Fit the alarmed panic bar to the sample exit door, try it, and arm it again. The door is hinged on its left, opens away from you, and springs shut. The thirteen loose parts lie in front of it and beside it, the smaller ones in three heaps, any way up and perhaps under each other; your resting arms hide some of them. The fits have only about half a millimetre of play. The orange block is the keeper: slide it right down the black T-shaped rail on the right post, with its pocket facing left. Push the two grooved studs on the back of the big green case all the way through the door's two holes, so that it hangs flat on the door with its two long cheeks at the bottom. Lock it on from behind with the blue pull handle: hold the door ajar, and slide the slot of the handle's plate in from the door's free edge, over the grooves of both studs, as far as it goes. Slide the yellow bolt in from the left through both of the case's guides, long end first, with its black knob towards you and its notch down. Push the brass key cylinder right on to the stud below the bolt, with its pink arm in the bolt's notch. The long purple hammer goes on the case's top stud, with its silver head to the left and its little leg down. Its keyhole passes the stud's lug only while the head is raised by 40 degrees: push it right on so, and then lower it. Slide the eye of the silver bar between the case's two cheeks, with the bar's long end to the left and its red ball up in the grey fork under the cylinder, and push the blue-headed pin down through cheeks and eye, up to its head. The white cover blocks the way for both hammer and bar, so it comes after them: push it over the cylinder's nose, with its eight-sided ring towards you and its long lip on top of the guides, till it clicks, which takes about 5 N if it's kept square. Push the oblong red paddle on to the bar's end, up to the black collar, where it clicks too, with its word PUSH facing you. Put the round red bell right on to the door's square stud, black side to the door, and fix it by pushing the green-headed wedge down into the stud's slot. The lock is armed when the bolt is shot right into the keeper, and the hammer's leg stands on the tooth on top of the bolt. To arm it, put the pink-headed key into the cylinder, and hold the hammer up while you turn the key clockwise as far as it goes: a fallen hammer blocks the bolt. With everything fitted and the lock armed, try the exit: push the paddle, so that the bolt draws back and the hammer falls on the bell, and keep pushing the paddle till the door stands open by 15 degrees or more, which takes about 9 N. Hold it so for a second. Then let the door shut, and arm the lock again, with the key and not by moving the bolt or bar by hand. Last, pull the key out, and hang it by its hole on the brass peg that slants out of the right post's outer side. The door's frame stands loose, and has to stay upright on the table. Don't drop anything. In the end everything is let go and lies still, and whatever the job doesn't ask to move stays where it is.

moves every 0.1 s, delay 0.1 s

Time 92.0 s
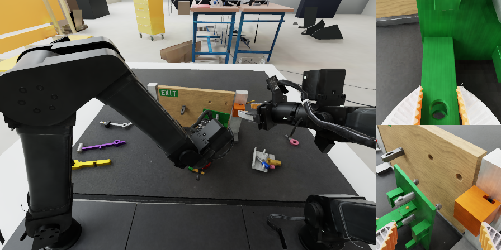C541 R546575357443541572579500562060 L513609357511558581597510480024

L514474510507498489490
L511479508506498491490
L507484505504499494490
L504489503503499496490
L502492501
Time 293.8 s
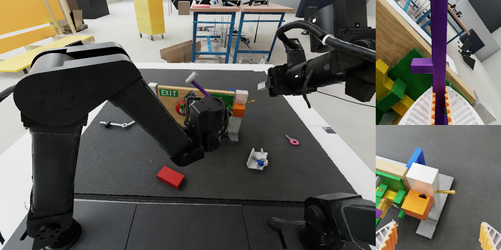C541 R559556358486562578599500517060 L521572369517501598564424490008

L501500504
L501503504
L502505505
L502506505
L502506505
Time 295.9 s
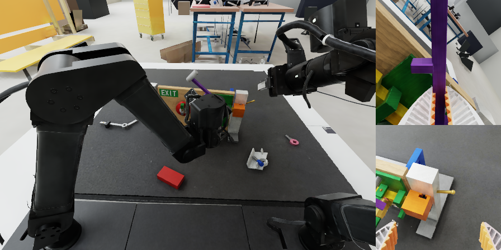C541 R559556358486562578599500517060 L522572372517500598563423489007

L500501503
L500501504
L499502504
L500502505
L499502506
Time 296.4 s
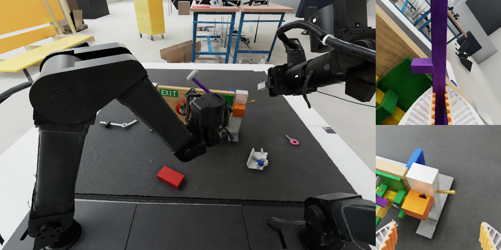C541 R559556358486562578599500517060 L522571373517500598563423489007

L499502508
L498501508
L498501508
L497501507
L497501507
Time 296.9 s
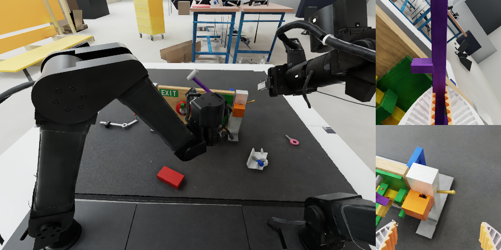C541 R559556358486562578599500517060 L523571374518500598563423488008

L497501507
L497501507
L497501507
L498501506
L497501507
L498501506
L497501507
L497501507
L497501506
L498501506
L497501507
L498501505
L498501503
L498501501
L498501499
L498500496
L499500494
L498500492
L498500489
L497500488
L494501487
L493502487
L492502488
L493500488
L494499489
L494498490
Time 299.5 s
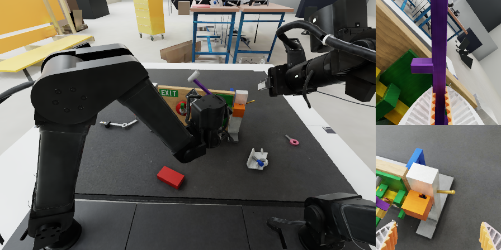C541 R559556358486561578599500517060 L523572372519500598564424488007

L493498490
L493498490
L493496492
L495491496
L496489499501498497493
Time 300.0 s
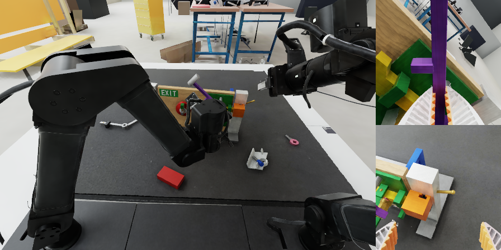C541 R559556358486562578599500517060 L522575370519502598566425489007

L497491500
L499495500
hold
hold
hold
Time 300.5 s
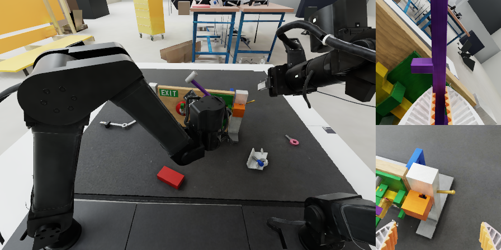C541 R559556358486562578599500517060 L521572370517501599564424490007

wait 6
L501501501
L501502502
L501501504
L501501505
L501501506
L502500507
L502500506
L502500507
L502500507
L502500507
L503500507
L502500507
L503500506
L503503503
L504504501
L503506500
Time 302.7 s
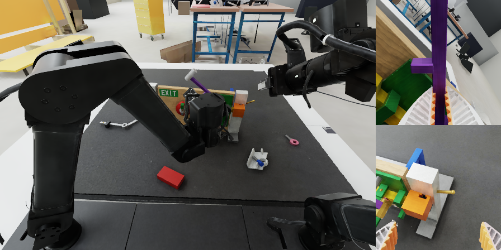C541 R559556358486562578599500517060 L521570372516500599563423489007

L502505500
L501506500
L501505500
L500504500
L500503500
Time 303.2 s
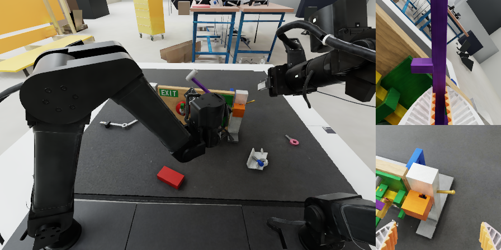C541 R559556358486562578599500517060 L521571372517501599564424489007

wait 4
L500501500
L501501502
L501501503
L501499504
L500499504
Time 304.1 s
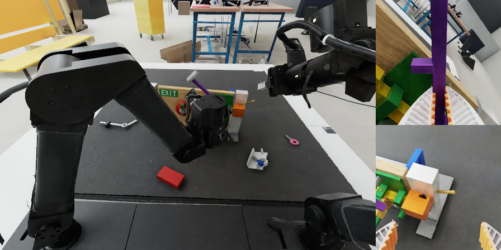C541 R559556358486561578599500517060 L522572372517501599564424490008

L500499505
L500499506
L499499507
L499498508
L499499506
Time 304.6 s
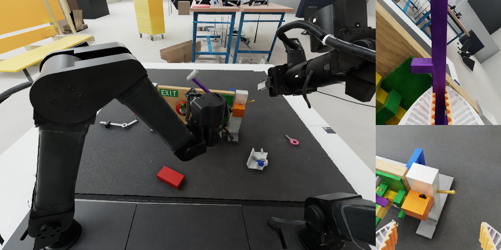C541 R559556358486561578599500517060 L522572374517501599564424489008

L499499505
L498499504
L498499503
L498499503
L498499502
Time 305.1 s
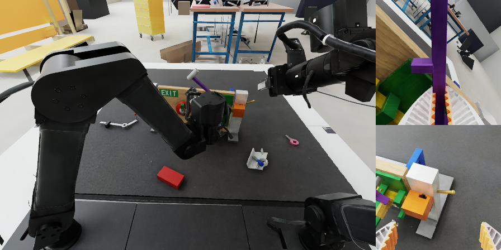C541 R559556358486562578599500517060 L522572375518501598564424489007

L498499502
L498499502
L498499501
L498499501
L498499501
L498499501
L498499501
hold
L500500502
L501500504
L500500508
L499499510500499499493
L498499511
L497498511501498499493
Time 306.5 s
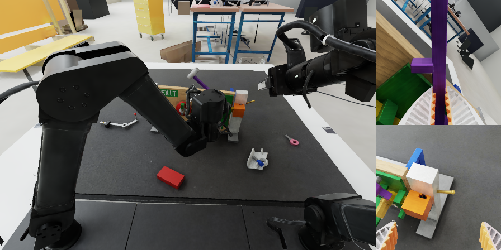C541 R559556358486562578599500517060 L523572377518501598564424489007

L497498509
L497498508
L499499503
L501499499500499500493
L501500497
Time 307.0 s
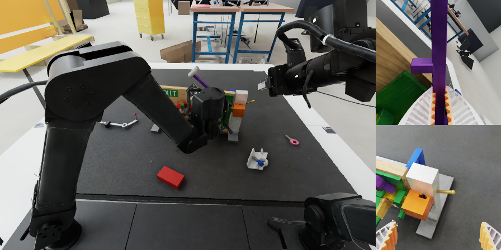C541 R559556358486562578599500517060 L523572380518501598564424489007

L501500496
L501500496
L501500496
L501500496
L501500496
L501500496
L500500497
L499500498
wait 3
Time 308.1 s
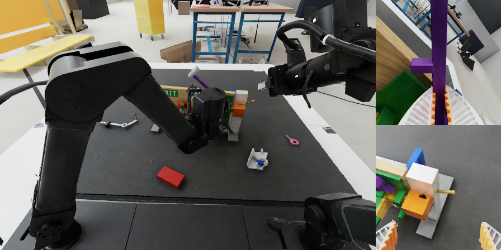C541 R559556358486562578599500517060 L523572379517501599564424490007

hold
L499500500500501495493
L499500499499501491493
L498501500498501483493
L497502500497501476493
L496503500497502471493
L497505500497503468493
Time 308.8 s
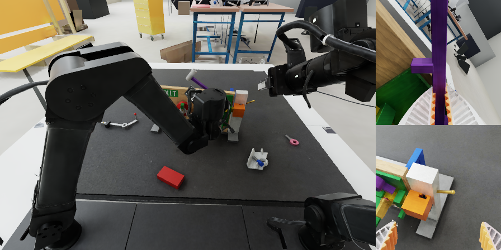C541 R559556358486562578599500517060 L522573379516502599554416493008

L498506499496503465493
L497508499496503461493
L497509499496503460493
L497511499496503459493
L497511499496504460492
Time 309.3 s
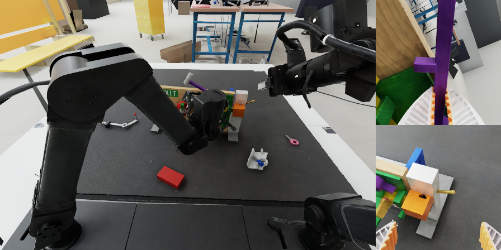C541 R559556358486562578599500517060 L522574379516502599540408495008

L497513499495504462492
L497514499495504464491
L497515499495504465490
L497515499496504468490
L497516499496504471490
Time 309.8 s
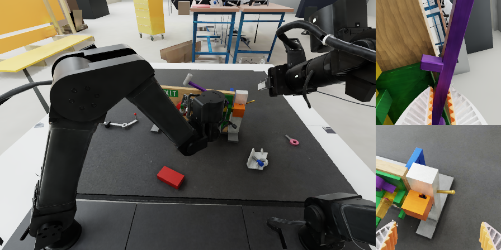C541 R559556358486562578599500517060 L522574379516501599525403497011

L497516499496503473490
L497516499496504474490
L497516499496504474490
L497516499496504474490
L497515499495503476490
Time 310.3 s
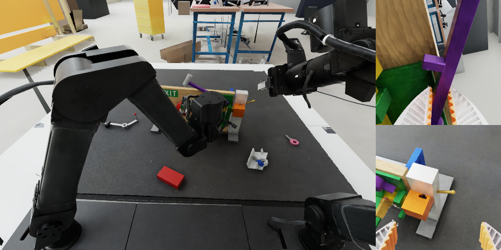C541 R559556358486562578599500517060 L522574379516499599521402496012

L497515499495503478490
L497515500495502479490
L497515499495502479490
L497515500495502479490
L497515499495502479490
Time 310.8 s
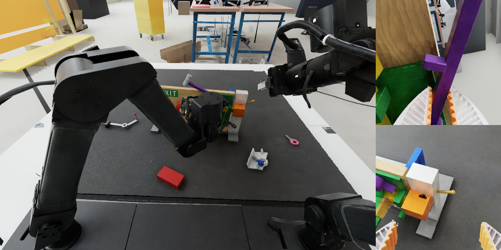C541 R559556358486562578599500517060 L522574379517499599519402496012

L497515499495502479490
L497515500495502479490
L497515500495502480490
L498515499496502487490
L498515499497502494490
L499513499498502504490
L500510498500502514490
L500508498501502521490
L500506498502501527490
L501505498501501528490
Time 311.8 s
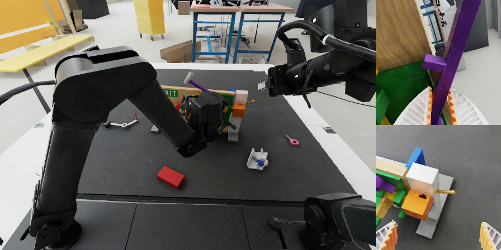C541 R559556358486562578599500517060 L522573379517498598529404493012

L502503498501501528490
L502501498501501526491
L503500498501501524492
L504499498501501522492
L504498497500501521492
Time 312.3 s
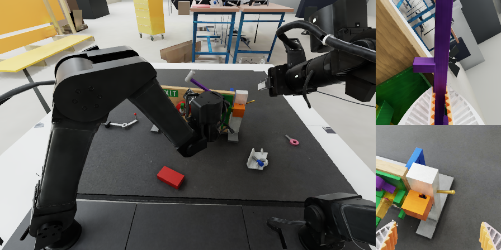C541 R559556358486562578599500517060 L522573379517498598551415489008

L504498498500501516493
L503497498499501513493
L502498499499501510493
L502498499499501509493
L502498499499501509493
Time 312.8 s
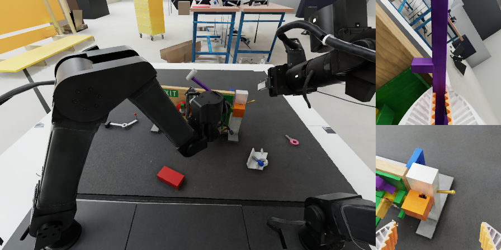C541 R559556358486562578599500517060 L523572379517498598557419488007

L502498498498501509493
L502498498498501508493
L501499499499501506493
L501499500500500503493
hold
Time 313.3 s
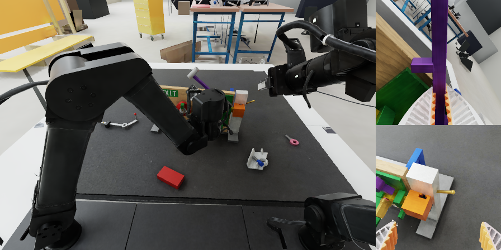C541 R559556358486562578599500517060 L523572379518500598563423489007

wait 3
L498499502
L496499504500499499493
L496499505
L497498504500499499493
L499498503
L500499501
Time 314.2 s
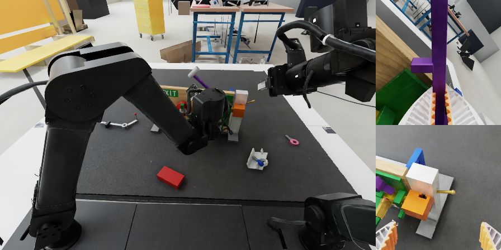C541 R559556358486562578599500517060 L523572379517501598564424489007

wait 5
L499498502
L498498503
L496498505
L495498507500500497493
L495498507
L494498508500499497493
L496499506
L497499504500500498493
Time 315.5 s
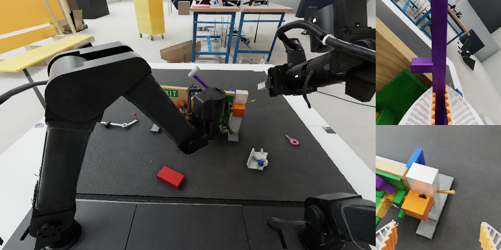C541 R559556358486562578599500517060 L523572379517501598564424489007

L498499503
L498500502
L498499502
L498499502
L498500502
L498500502
L498500502
L498500502
L498500502
L498499502
L498500502
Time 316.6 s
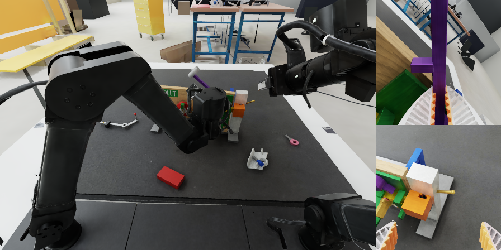C541 R559556358486562578599500517060 L523572380517501598564424490008

L498499502
L499499501
hold
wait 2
L499500500500500496493
L499499500500501492493
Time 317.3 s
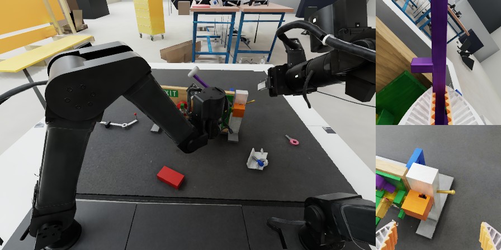C541 R559556358486562578599500517060 L523572380518501598563423490007

L498501501499501486493
L497501501498501482493
L496502501498501478493
L496503501498501476493
L496503501498501478493
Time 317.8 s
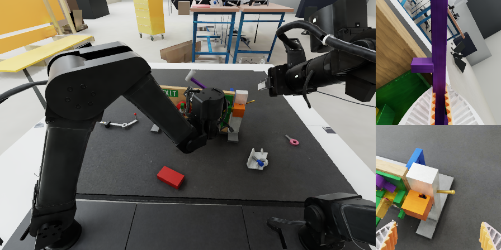C541 R559556358486562578599500517060 L522573380518502598551415492007

L496504501498500479493
L497503501499500485493
L497503501500500490493
L498502501501499493493
L498502501501499495493
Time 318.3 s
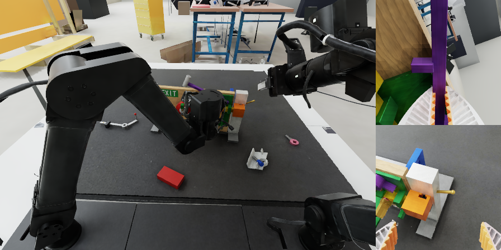C541 R559556358486562578599500517060 L521574380519503598537407495008

L498501501502499496493
L498501501502499496493
L498501501501499496493
L498501501501499496493
L498501501501499497493
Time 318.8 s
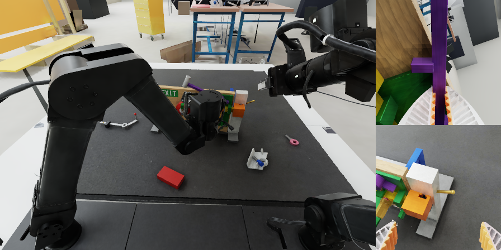C541 R559556358486562578599500517060 L521575380519502598536407495008

L498501501
hold
hold
hold
hold
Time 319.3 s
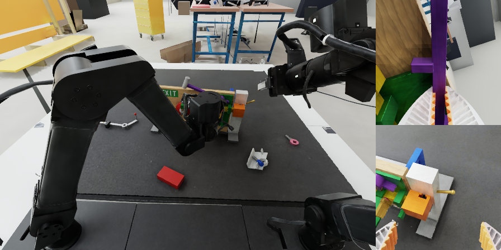C541 R559556358486562578599500517060 L521575380519500598533406494008

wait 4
L498500500499500494493
L498500500498500488493
L498502500497500482493
L498503500497500478493
L498504500497500479493
L498504500498500481493
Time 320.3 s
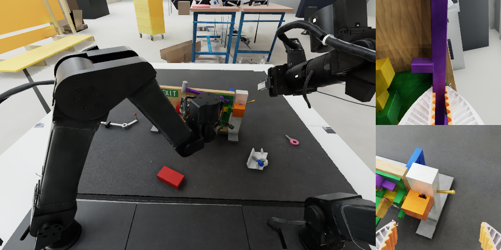C541 R559556358486562578599500517060 L521576380519501598518402497008

L498503500498500484493
L498503500498500486493
L499503500498500491493
L499502500499500494493
L499502500499500497493
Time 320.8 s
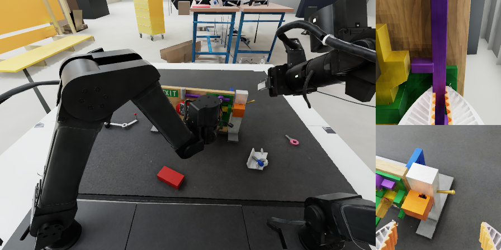C541 R559556358486562578599500517060 L521578380519500598502400500008

hold
hold
hold
hold
hold
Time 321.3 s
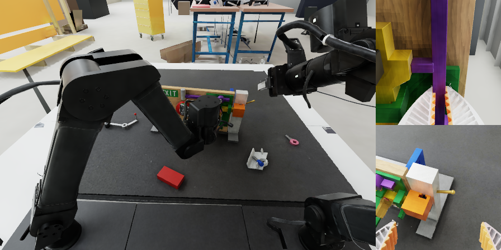C541 R559556358486562578599500517060 L521578380519500598500400501008

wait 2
L499501500500500500514
L499500500500500500511
L499500500500500500509
L506502495
L508502494500503502500
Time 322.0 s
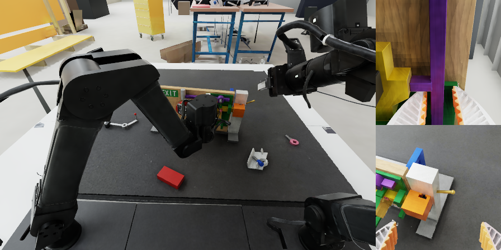C541 R559556358486562578599500517060 L518578382516500599498400500018

L507502495500502502500
L507502495500503502500
L506502497
L505501497
L505501497
L504501498
L504501498
L503502499
L503501499
L502501499
L502501500
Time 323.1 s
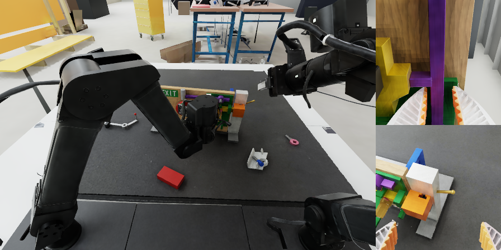C541 R559556358486562578599500517060 L519578381517500599499400500018

hold
hold
hold
hold
hold
hold
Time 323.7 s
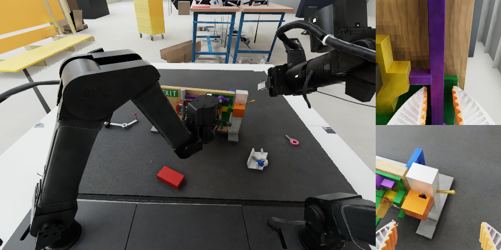C541 R559556358486562578599500517060 L519578381518500598499400500018

R501511494494500499460 L498500495500499499500
R502522488488500499460 L497499490500498499500
R503545480476500497477 L495500479
R503563473466501496500 L491499471500497500500
R503578471459501495500 L488501470498498507500
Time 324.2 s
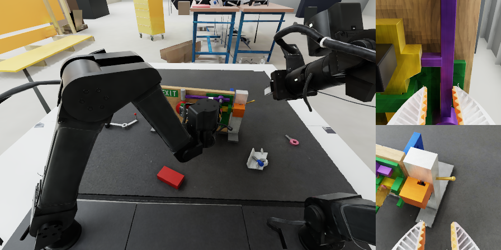C541 R559564354488572568599501517019 L521580376521501598501400501018

R503583469456501495500 L485504472496499514500
R504581470457502495500 L471504486493501529500
R504579470458502496500 L458505496491503541500
R503568472464502496500 L440510497487506551500
R503558473469502497500 L427517496483508557500
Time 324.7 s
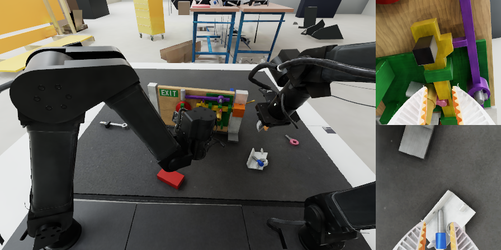C541 R560592349494596528599502516019 L514585368523516596531405508018

R503539478478502498500 L417525486480510556500
R503527480483502498500 L415530476478512554500
R503515483488502499500 L417533467477512547500
R502510484490502499500 L421533463478512541500
R502508485492501499500 L435528465481512533500
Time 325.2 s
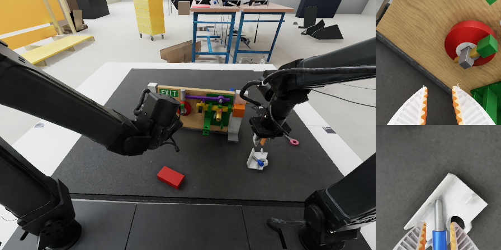C541 R560603346496599511599502514019 L481592361514550585582446519018

R502507485492501499500 L447524468484511527500
R502507485492501499500 L461520484485515524500
R502507485492501500500 L468517499486517524500
R502507486492501500500 L462515520484521526500
R501505489494501500500 L461512536482526526500
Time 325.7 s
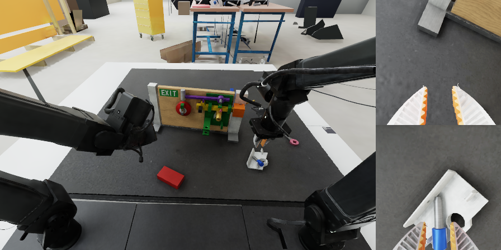C541 R561604345497600508599502514019 L465600356508568572596475513018

R501503492496501500500 L453506547483527522500
R500502495 L449504547484529518500
R500501497 L441505538487528512500
L437505533489527509500
L435504526492523505500
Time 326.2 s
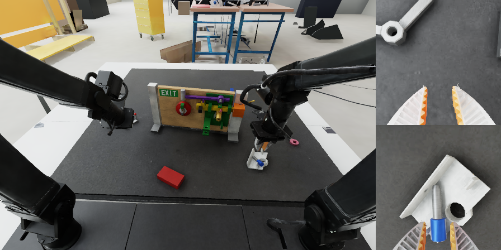C541 R561605342497600503599502513019 L437606376504585552600500493018

L436501523495520502500
L445498516498515500500
L452497512500510500500
L470495507500506500500
L481494506501502500500
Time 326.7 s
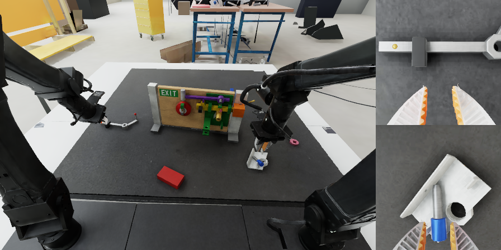C541 R561605342497600503599503513019 L414609383508587548598502481018

L491493504
L494493503
L495493503
L495493503
L495493503
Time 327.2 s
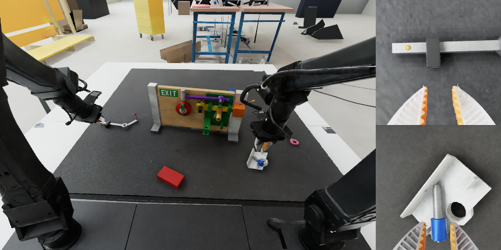C541 R561605342497600503599503513019 L412609384509587548598502478018

L495493503
L496494502
L498497500
hold
hold
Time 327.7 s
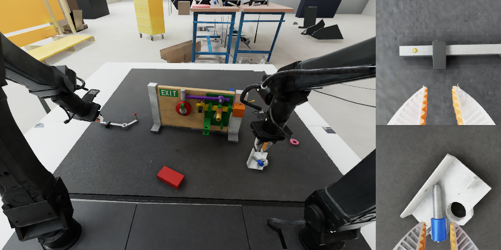C541 R561605342497600503599503513019 L411607384509587548598502479018

hold
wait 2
R501502500499498496500
R502504499498496492500
R500509499496493488500 L500498501
R498513499494491484500 L500498501
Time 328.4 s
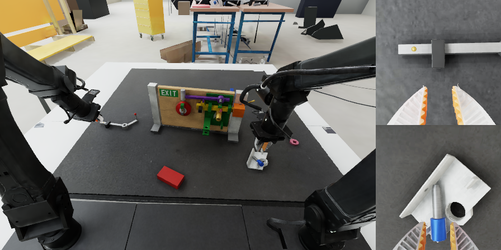C541 R561605342499600503599501514019 L411607384509587548598501479018

R497514502495492487500
R498511506498495490500
R502507509501498494500
R502507511502499496500
R503506509502499497500
